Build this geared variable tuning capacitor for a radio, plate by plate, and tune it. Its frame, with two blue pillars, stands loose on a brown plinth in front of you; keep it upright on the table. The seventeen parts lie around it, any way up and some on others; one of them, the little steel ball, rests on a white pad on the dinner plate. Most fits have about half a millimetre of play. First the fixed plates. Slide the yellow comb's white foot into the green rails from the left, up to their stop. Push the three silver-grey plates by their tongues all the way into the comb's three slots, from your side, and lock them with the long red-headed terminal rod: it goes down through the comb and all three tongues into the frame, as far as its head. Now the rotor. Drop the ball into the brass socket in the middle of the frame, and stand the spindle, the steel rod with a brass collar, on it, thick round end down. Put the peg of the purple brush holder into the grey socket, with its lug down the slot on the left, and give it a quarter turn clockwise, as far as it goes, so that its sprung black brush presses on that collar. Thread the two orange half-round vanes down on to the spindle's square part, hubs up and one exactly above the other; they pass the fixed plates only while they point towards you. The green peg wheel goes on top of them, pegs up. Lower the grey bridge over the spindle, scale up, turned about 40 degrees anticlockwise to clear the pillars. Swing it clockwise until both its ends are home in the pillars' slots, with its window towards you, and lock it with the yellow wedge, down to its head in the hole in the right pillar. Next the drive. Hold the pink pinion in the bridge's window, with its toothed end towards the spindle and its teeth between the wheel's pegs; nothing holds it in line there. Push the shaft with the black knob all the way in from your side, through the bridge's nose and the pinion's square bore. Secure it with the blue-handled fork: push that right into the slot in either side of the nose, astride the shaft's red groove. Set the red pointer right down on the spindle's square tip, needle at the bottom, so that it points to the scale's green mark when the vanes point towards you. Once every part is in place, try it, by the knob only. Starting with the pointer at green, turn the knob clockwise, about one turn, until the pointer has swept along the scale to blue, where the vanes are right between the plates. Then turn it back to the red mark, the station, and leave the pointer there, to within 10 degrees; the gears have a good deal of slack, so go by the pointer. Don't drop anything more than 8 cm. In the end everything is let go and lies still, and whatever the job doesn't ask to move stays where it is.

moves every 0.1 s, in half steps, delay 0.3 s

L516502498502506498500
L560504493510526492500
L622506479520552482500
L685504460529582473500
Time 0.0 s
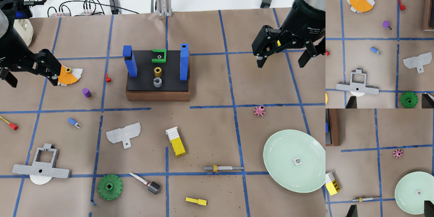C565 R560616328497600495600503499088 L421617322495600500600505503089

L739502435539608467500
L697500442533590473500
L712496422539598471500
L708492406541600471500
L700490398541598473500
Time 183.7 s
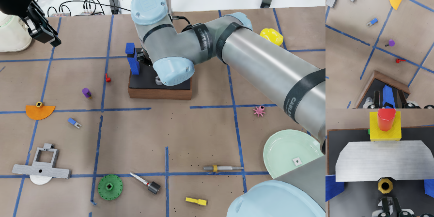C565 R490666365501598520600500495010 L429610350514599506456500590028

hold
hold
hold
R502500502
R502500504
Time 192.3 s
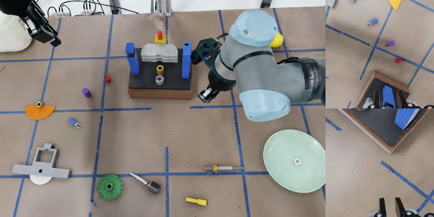C565 R529663332486599506573506568018 L429610350514599506456500590028

R566558385500440514500
R558556387502442516500
R550554389504444516500
R542552393506446518500
R534548397506450518500
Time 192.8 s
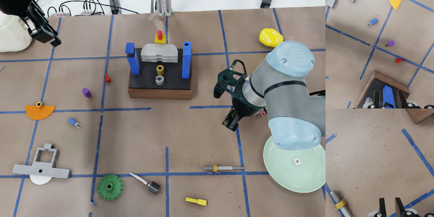C565 R541672316480598499547510588018 L429610350514599506456500590028

R526546403508454516500
R520542412508458516500
R514536420508462514500
R509532432508468514500
R507526442506472512500
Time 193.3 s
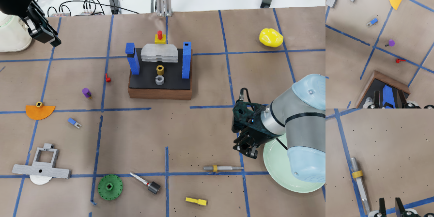C565 R547679300472596495520511597018 L429610350514599506456500590028

R503522454506478510500
R501516468504484506500
R502510478502490504500
R500506488
R500502494
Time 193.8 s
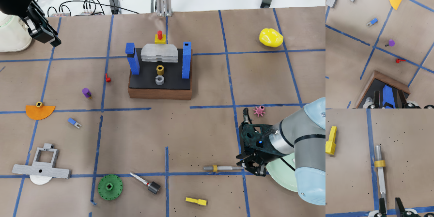C565 R549684290467594494503508600018 L429610350514599506456500590028

hold
hold
hold
hold
hold
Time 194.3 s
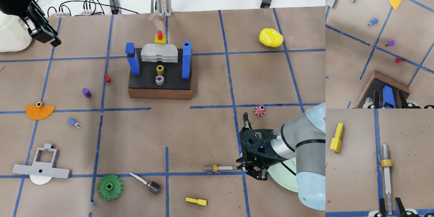C565 R549685288466594493500507600018 L429610350514599506456500590028

R490504500502500500519
R478506500504500500519
R466510501504500500519
R458512499506500500519
R454512499506500500510
R452512499
